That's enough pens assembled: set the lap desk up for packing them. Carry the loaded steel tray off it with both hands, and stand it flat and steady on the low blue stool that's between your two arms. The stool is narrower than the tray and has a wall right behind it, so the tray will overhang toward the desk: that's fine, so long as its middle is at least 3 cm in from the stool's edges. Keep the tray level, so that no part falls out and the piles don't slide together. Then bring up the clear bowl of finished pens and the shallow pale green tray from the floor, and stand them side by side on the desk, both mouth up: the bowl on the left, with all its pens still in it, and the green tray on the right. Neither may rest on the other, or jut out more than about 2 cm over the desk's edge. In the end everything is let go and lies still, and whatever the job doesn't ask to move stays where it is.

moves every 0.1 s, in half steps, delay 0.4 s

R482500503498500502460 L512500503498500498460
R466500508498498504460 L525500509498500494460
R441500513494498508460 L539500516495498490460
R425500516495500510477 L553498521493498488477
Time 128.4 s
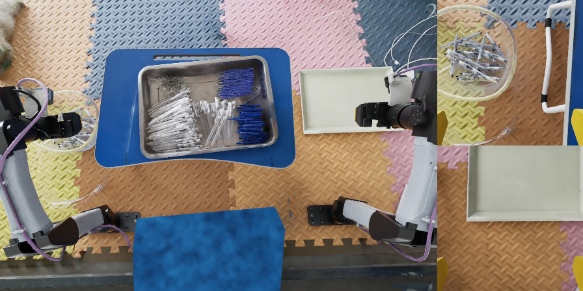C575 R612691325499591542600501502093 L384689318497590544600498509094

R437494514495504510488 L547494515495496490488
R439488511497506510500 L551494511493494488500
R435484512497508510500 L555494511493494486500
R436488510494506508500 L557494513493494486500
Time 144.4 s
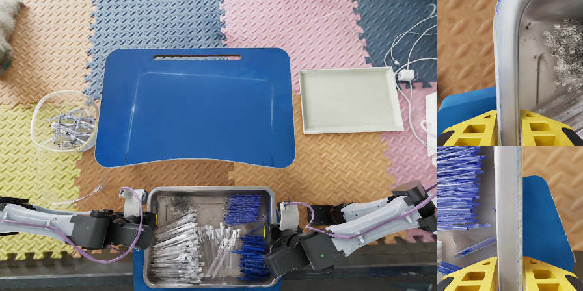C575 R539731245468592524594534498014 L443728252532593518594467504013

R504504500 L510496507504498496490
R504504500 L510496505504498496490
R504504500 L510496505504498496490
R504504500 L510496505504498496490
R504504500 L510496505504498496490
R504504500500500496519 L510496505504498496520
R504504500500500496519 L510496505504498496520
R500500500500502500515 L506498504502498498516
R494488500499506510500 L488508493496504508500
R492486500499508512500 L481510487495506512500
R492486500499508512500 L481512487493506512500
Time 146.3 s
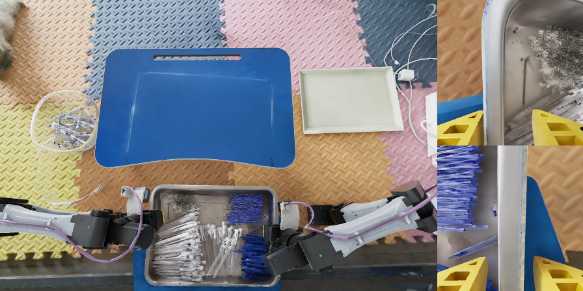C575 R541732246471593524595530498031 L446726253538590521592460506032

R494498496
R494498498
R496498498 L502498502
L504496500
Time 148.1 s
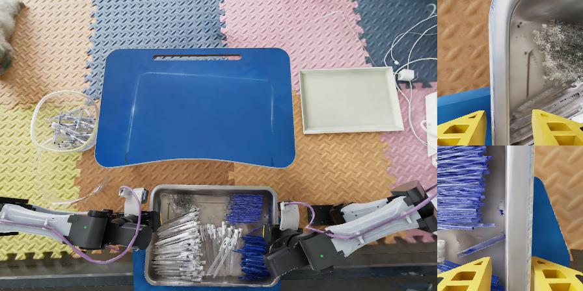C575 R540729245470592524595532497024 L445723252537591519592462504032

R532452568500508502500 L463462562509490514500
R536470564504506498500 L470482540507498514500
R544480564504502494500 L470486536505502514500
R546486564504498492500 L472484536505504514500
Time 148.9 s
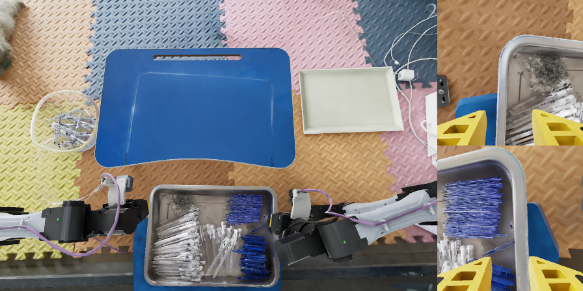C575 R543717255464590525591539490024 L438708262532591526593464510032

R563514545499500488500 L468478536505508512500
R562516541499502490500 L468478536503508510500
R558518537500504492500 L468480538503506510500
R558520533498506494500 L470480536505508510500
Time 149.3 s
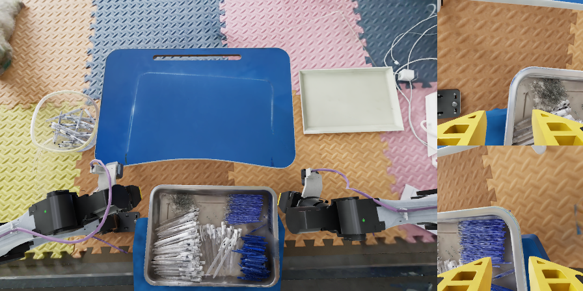C575 R549712267462588530589544484024 L433703270529591530593466513032

R554520531498508496500 L472482536505508510500
R550522527496510498500 L472482538504508508500
R543526526496512498500 L470484542502506508500
R535526524496512502500 L470486544502506508500
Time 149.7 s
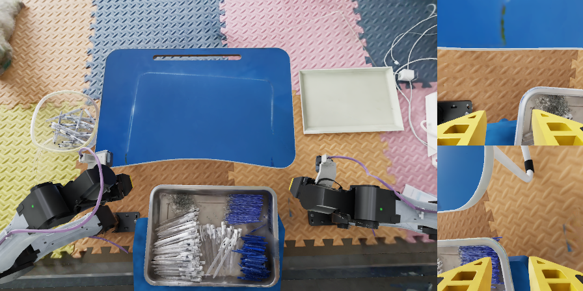C575 R557711276463586535586546478024 L428699277524591534594469515032

R528526527496514504500 L470490546502508508500
R522524529498516508500 L469492548502508508500
R514524533499518510500 L465494552502508506500
R510526538499518510500 L465494556504508506500
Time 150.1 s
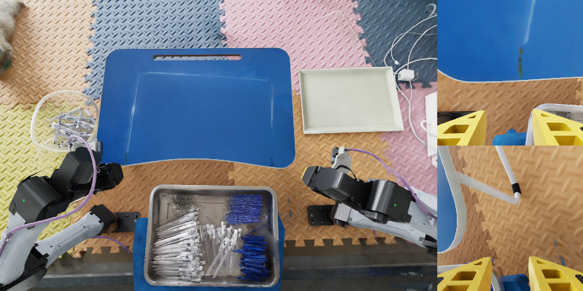C575 R566711282467585541582548468024 L422695285519591538595473517032

R508526542501518512500 L459498562504508506500
R507528546501518512500 L458500568504508504500
R507530546503516512500 L452502573508508502500
R505530548503516512500 L450502575510510501500
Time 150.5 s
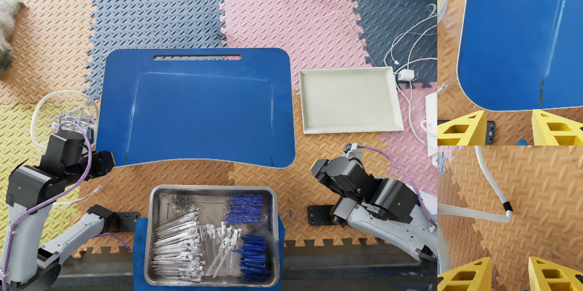C575 R573714287472584546575549455024 L414694293512592538596479520032

R498524538503508512500 L465500562512512499500
R498522538503508512500 L463502564512512499500
R500526540503508512500 L455504565512510499500
R502530540503508510500 L453504565512508499500
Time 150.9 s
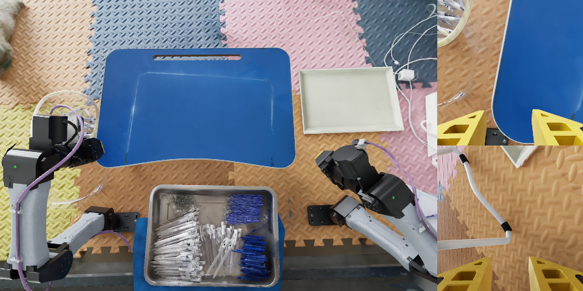C575 R578718293478584550565551444024 L405697301507594534596484523032

R504532542503510510500 L448510565512508497500
R506532544503510510500 L444512565512510497500
R508532544503508510500 L443510561512508497500
R513534545503508510500 L441512561514510497500
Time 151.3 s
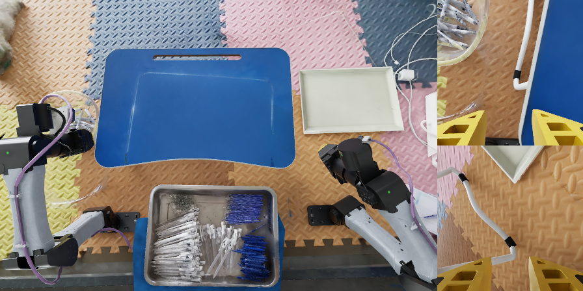C575 R581721298481583553557553437024 L396699308506594533597486522032

R515534545505510512500 L437516562514510497500
R512532543505508512500 L439514557514510497500
R514534543507508512500 L437518558516510497500
R519534547507508512500 L433520556516510497500
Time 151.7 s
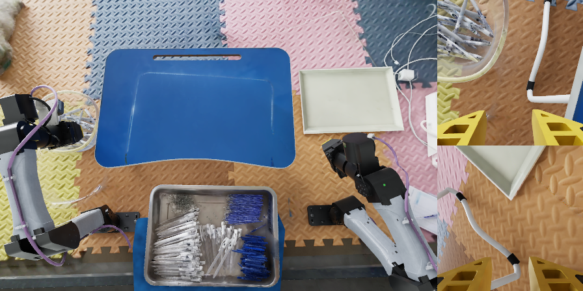C575 R586726303486582555548554431024 L385703315507595532597486521032

R518532543507508512500 L437520550516510497500
R522530543509508512500 L433522550518510497500
R524530543511508511500 L431526548518510497500
R524530541511508511500 L432522546518510497500
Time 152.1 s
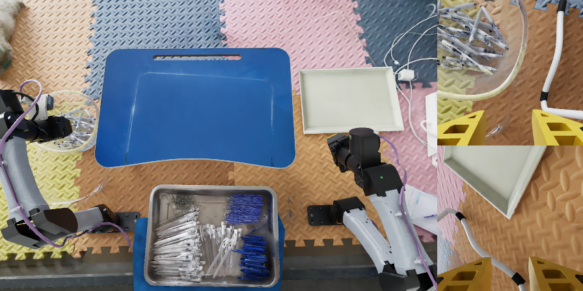C575 R591731308490582557539556427024 L375706320508594532597485520032

R528530539511508511500 L428526546520510497500
R532530538513508511500 L426528544520510497500
R530530536513508511500 L432526540520508499500
R534530534515506511500 L428528538522508499500
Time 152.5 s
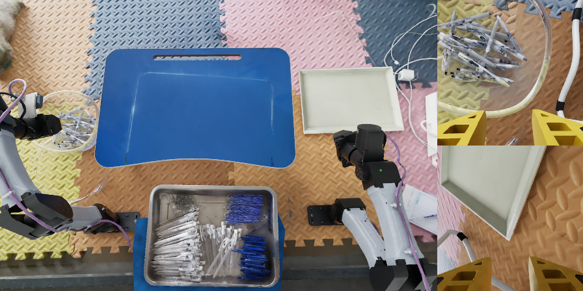C575 R598736312494581559528558423024 L363712324510593534597483518032

R536528534515508511500 L428530536522510499500
R536526530515506509500 L430530534522508499500
R534526528515506509500 L426536530522508499500
R535526526517506509500 L425538528522508499500
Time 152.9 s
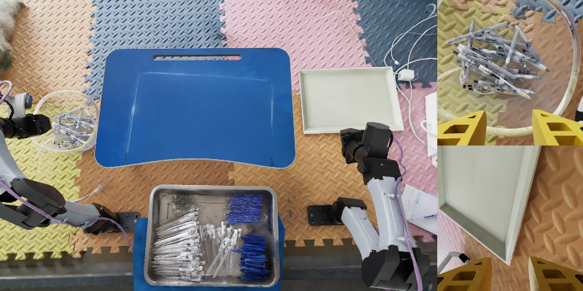C575 R604742315497580559519559421024 L353717326512592537597481516032

R533526524516506507500 L429534526522508499500
R527524521516502507500 L437534525522508501500
R519520519516500505500 L449530523520508501500
R515516517514498505500 L457524522520508501500
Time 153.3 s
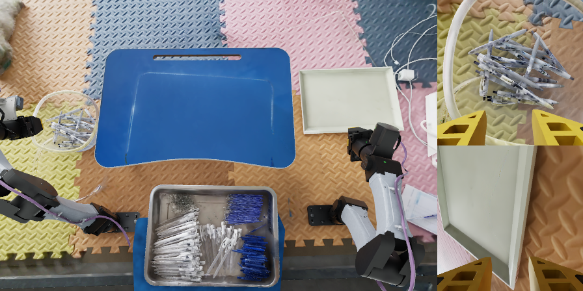C575 R612747318501578562508562422024 L340724328514590542597479513032

R509514516512496503500 L463522520518506499500
R505514516512496503500 L467518520516504499500
R501512512510494503500 L473514520516502499500
R499514510508494504500 L479514519514502499500
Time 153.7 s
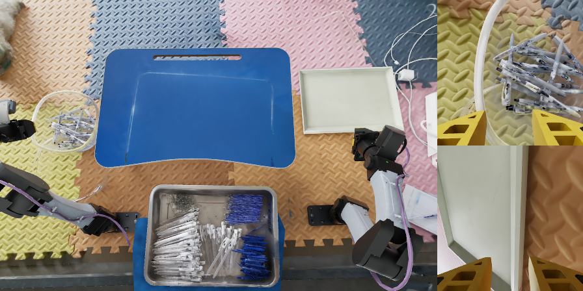C575 R617750319504576564502564423024 L333729328514588545597479510032

R497514510508494504500 L483514519514502497500
R496516508508494504500 L483520517512502495500
R494518508508494504500 L485524517512502495500
R496516508508494504500 L485522517512502495500
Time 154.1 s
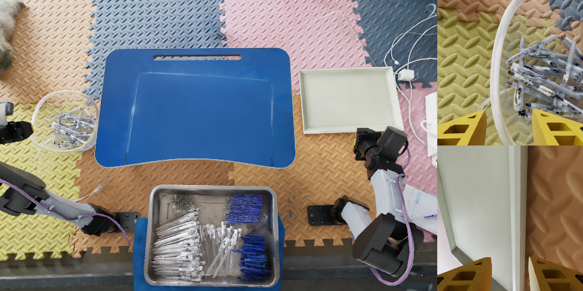C575 R620752320505575566499566425024 L328732329513587548598480508032

R494512508508494504500 L487514517512502497500
R492508506506494504500 L491512515510500495500
R490506507506492504500 L495510512510500495500
R490506505506492504500 L495510510508500496500
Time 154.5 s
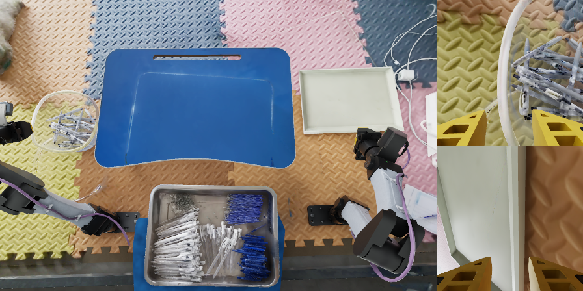C575 R621754320505574567499567425024 L326734329514586549598480507032

R490506505506492504500 L495510510508500496500
R490506505506492504500 L497510510508500496500
R490506505504494502500 L496510508506500496500
R492504502 L500508504504500496500
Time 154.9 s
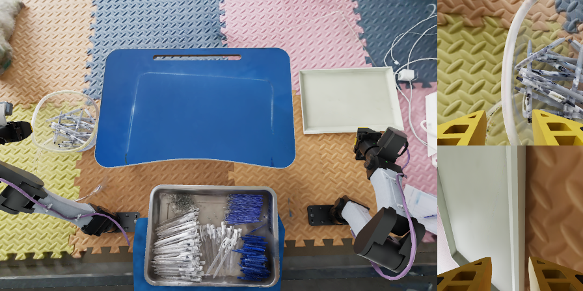C575 R621754320506574567499567426024 L326734330513586550598481507032

R496500502 L502506502
L504504500
L504504498
L502504498
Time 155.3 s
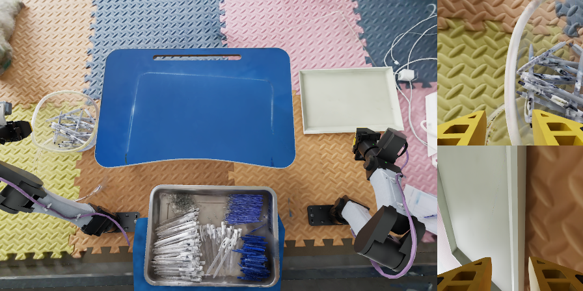C575 R620755321503573569499569427024 L325735331514584553598480506032

L502504498
L502504498
L502504498
L502502498
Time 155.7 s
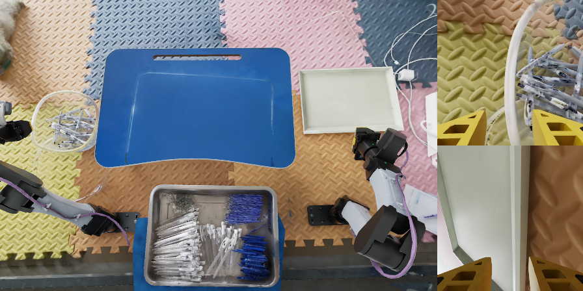C575 R620755321503572569500569428024 L325735331515583553598479506032

L502502498
L502502498
R502512504504498504494 L506514506
R504524508510494505494 L509528516
R505536518514492507500 L509538524
R506534528518490505500 L508538528
R506512536522490503500 L506526528
R506494538522492499500 L506522528
R508484536520496497500 L503520526
R506488530514496497500 L503522524
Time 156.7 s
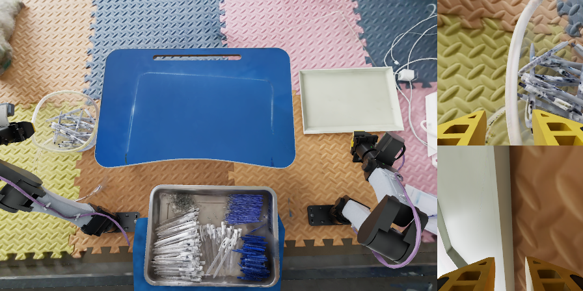C575 R620762321499572569498569428019 L325739332516583553597477507032

R503496522508498498500 L505520522
R501498520506498500500 L505518520
R501498520 L503516520
R501500520 L503516520
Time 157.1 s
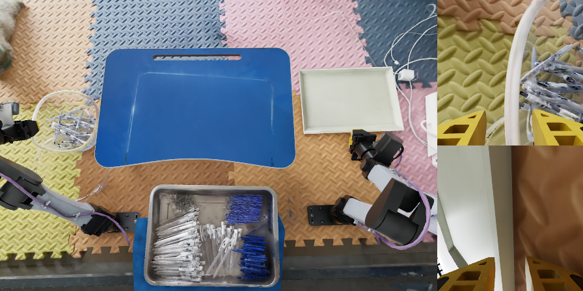C575 R620764325496567574499574433019 L326743335516583553597477506032

R499502518 L505518520
R499502514 L505514516
R501498512 L503510512
R503496510 L500506508
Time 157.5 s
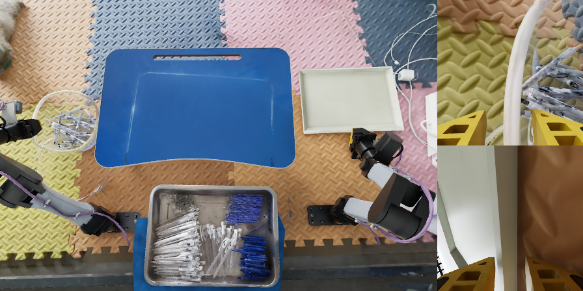C575 R621765326497566575500575434019 L326745337516583554597477506032

R502496508 L500504506
R503496510 L502504506
R502496508 L502504506
R502496508 L502504506
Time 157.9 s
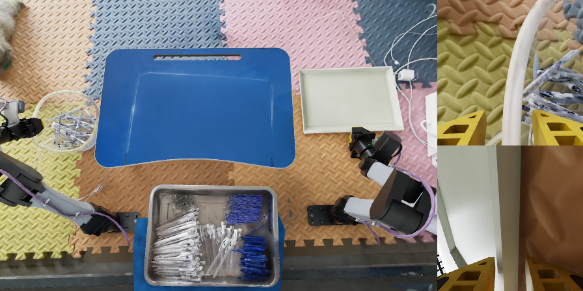C575 R621766327496566575501575434019 L327747338516583554597477506032

R502496508 L500502504
R502496506
R502498504
R502498502
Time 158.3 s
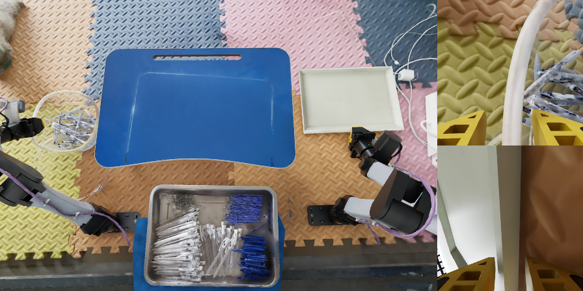C575 R621766327496566575500575434019 L327747338516583553597478506032

hold
hold
hold
hold
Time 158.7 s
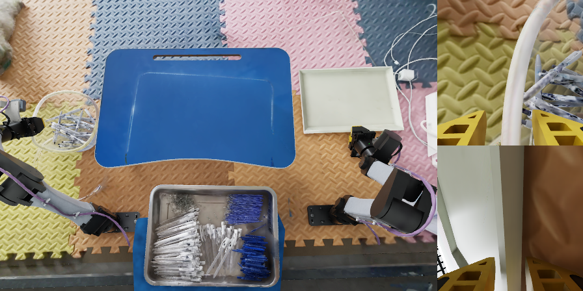C575 R621766328496566575500575434019 L327747339515584553597479507032

hold
R500498500500500500481 L500500500502502500468
R500498502500500500481 L500500500502502500468
R500500500500500500489 L500500500500502500488
R500500500500500500489 L500500498500502500495
R500500500500500500489 L500502498500500500495
L500502498500500500495
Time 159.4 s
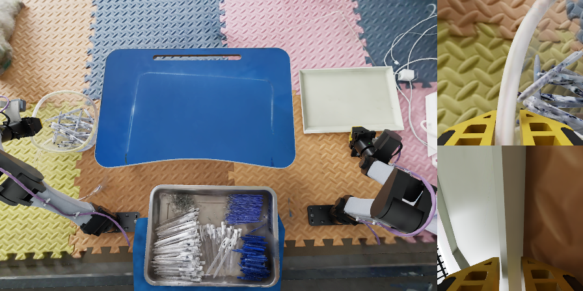C575 R621765328496565575500576434012 L327747339515583553597478507009

R500488500 L500488498
R500474502 L500476498
R500456504506500500490 L500458502
R500440506510502499490 L500440504
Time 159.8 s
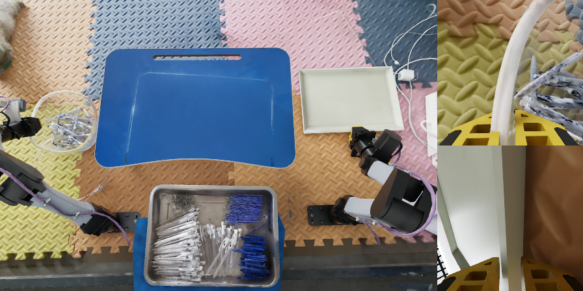C575 R621766328496566575500575434012 L327747339515583553597478506005

R500438508514502497490 L500430506
R503438514518500497490 L502430508
R503452516516500497490 L510444505
R503462516512500497490 L512456501
R503466516512498497490 L512460503
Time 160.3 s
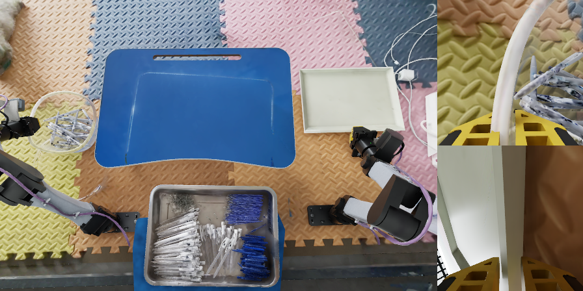C575 R620762327496566575498575434012 L326745339514584552598480507005

R505464518514498495490 L510460505
R505462518514498495490 L508460506506502498495
R505462520516498495490 L508458508506502498495
R505466518514498495490 L508462508506502500495
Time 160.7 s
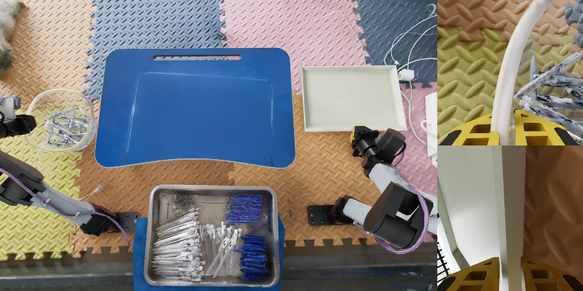C575 R620760327496566575497575434012 L326743339513585551598480507005

R503474514512498497490 L508470506506502498495
R501484510508498498490 L510478503506502498495
R500488508506498498490 L508480506506502498495
R500490508506498498490 L504482506506502502495
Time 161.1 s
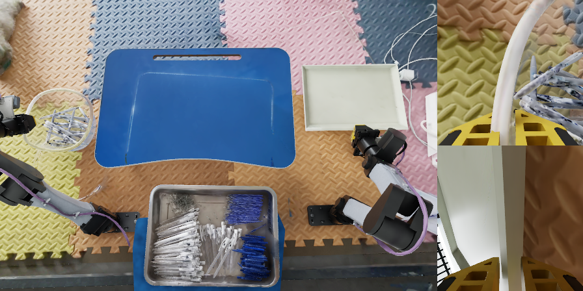C575 R621758328497564577498577436012 L326740339514585551598480507005

R500490508506498498490 L502482506
R500492506 L500484504
R500494504 L498486502
L498490502
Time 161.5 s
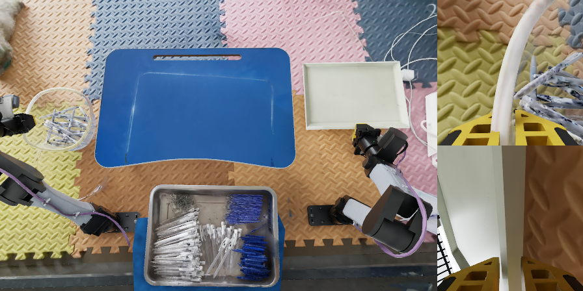C575 R621757329497563578498578437012 L327740339516584551597478507005

L498496500
L498500500
L500504498
L500506500
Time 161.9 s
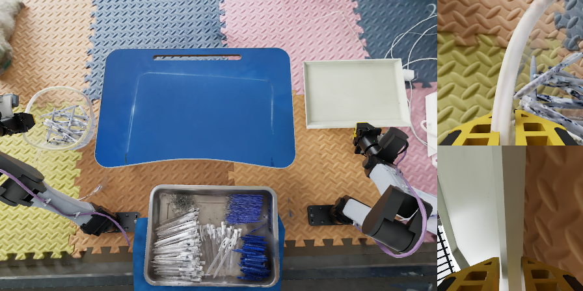C575 R621756330497561579499579439012 L327738339515584552597478506005

L498504500
L500504498
L500504498
L500504500
L500504500
L500504498
R500488504 L500492500
R500474508496498500490 L500480500
R501458516494496502490 L500456502500496500495
R499456516488494503490 L500432504502494502495
R493462510482490505490 L504406504502490504495
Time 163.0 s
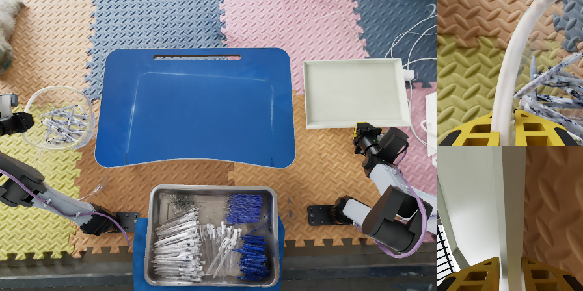C575 R621756330497561579499579439012 L327737339515583553598479506005

R486472503476488507490 L512392499500486502495
R484472499472488510490 L518386493498482502495
R482470497472488510490 L519390487496478500495
R480464497475486511490 L523400479494476498495
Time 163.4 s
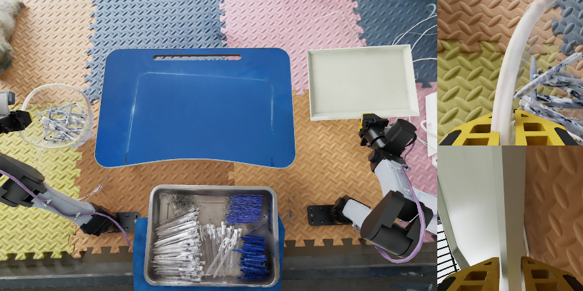C575 R623745336497557582503582443012 L327733340514583554598480506005

R478462495475486511490 L523406475494472496495
R476460495475486511490 L524410471492470494495
R474460495475486511490 L526410467492468494495
R470460494477484511490 L534410466492468494495
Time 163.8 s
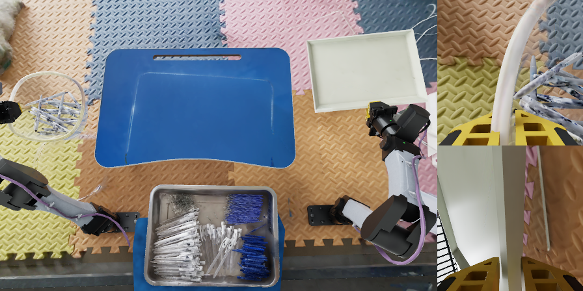C575 R623730341493559580507581441012 L330713341508581558598483510005

R467460490477482511490 L540412464492466494495
R453462489477476511490 L550418465494468496495
R441466489477472511490 L556424467494468496495
R423482488476462509490 L563434473494472498495
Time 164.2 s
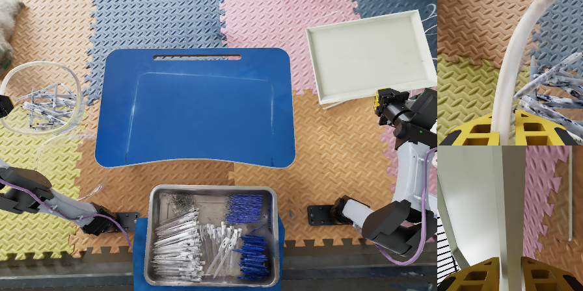C575 R622713345488559580511581442012 L335698339503581558596482520005

R411496487474454509490 L565438478494476498495
R409516485472452508490 L565452486494480500495
R409526485470450508490 L564462492496482500495
R433536482472462508490 L542478494496484502495
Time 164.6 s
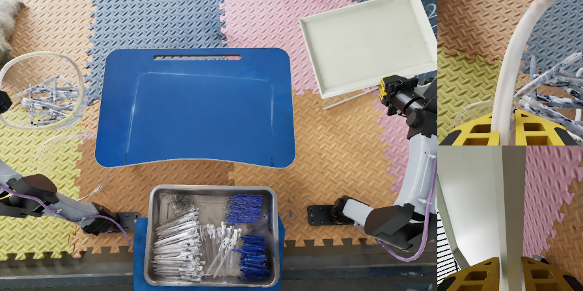C575 R616698347479558579519581445012 L346685336499581558594481529005

R435536480474462507490 L540482500496486502495
R431534480474460505490 L542482506498488504495
R439532481476466505490 L533486508498488506495
R431532482478462507490 L541484512500492506495
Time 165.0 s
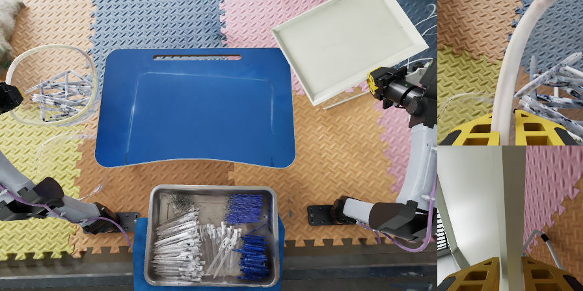C575 R605694349464560571531580448012 L358678335499582557593480530005

R429534476478460507490 L545482512502492508495
R441534479478466507490 L533484510502492508495
R435534478478462507490 L541486512502494506495
R431534476476460507490 L545490514502494506495
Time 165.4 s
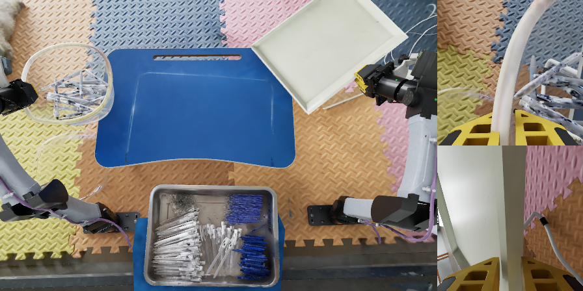C575 R596693349453563562541578453012 L369677336501584555593480529005

R441534475476466507490 L531492514502492508495
R432536472476462507490 L541494516502496506495
R428538466474460505490 L543496516502494506495
R438536469474466505490 L531498514502492508495
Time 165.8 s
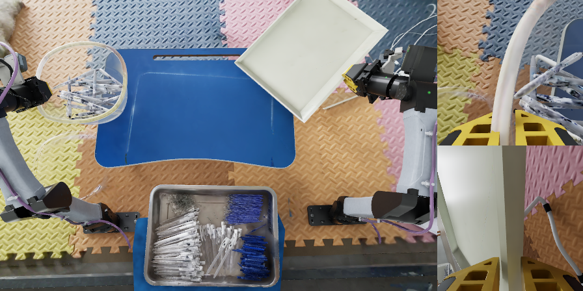C575 R587692349444563554550577461012 L379676337503584554595480525005

R430540466474462505490 L541500516504496506495
R428542460472460506490 L545502514504496508495
R442542463472466506490 L533500516504494508495
R434544458472462506490 L541500522508496508495
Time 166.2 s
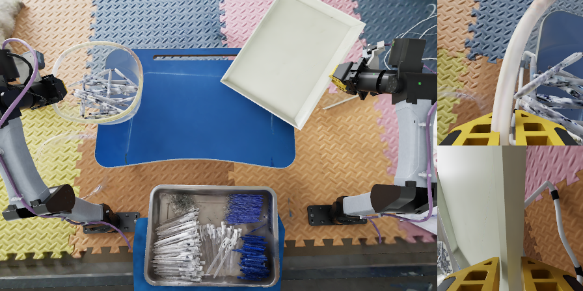C575 R577692349436564543557577471012 L391675338506584554596480520005

R429546452472460506490 L543502524508494506495
R444542457472466504490 L529500524510492507495
R435546450470462504490 L530502528512492505495
R439550449470464504490 L520504531514490505495
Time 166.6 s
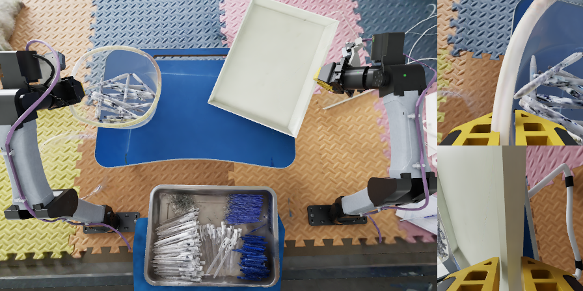C575 R567692348430565531562576482012 L402676337510585551597480514005

R447550451470468504490 L514502531516490507495
R455556452468472504490 L508504534516490505495
R468558456468478504490 L498504538518488505495
R476560461468482502490 L490502539518486505495
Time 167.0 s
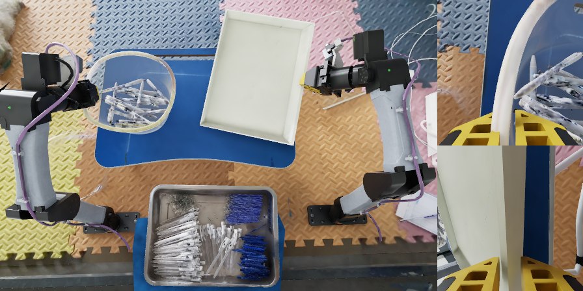C575 R557694346427565519566575494012 L411679335512587548598481510005

R482560463466486502490 L490496541518488505495
R486566465466490502490 L490494541518488505495
R492570468464494502490 L488496539518488505495
R494568472466496502490 L488500537518488505495
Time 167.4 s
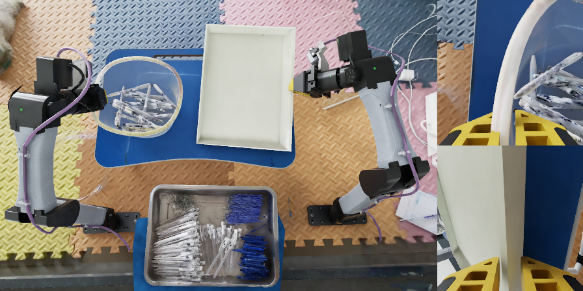C575 R550697344425566510566575503012 L414683334512587547598481509005

R495552476472496504490 L486496535516488505495
R497550478474496503490 L486500535514490505495
R499552476474496501490 L486504535514490507495
R499554476474496499490 L486506535512490507495
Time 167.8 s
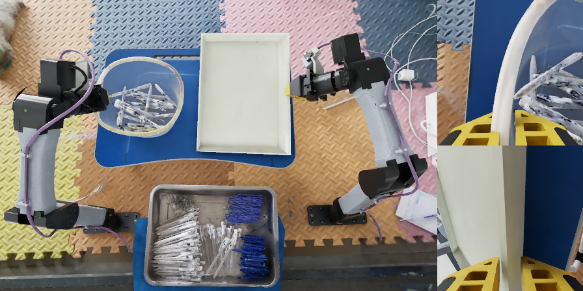C575 R548701342425566505566575503012 L415685335512586549598481509005

R501550476476498499490 L486504533510490507495
R503546476476498497490 L486504533510490507495
R503542476476498497490 L486504533510490507495
R505538476478498495490 L486502533508490508495
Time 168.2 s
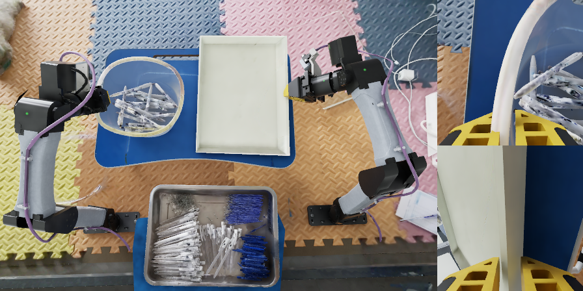C575 R548703342424565504565576503012 L415685335513585551598480509005

R505540476478498495490 L486502531508488508495
R505540476476498495490 L486502531508488508495
R505536476478498495490 L488502531508490506495
R505530480482498497490 L489502525506492506495
